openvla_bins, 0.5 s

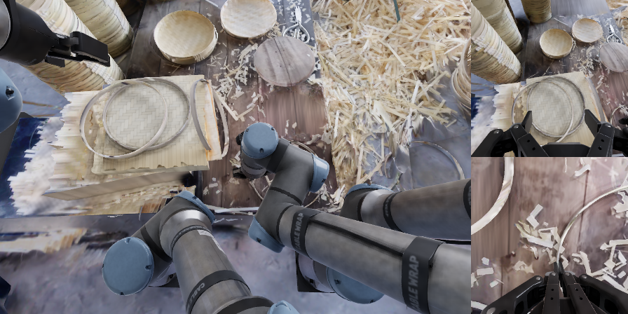R 56 68 747, 2 34 94, 99 -10 2, 4. L -287 -183 418, 5 -15 99, 100 2 -5, 87. Camera 821, -2 -34 -94

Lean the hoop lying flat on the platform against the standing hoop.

128 123 114 128 128 128 0 128 128 128 128 128 128 254
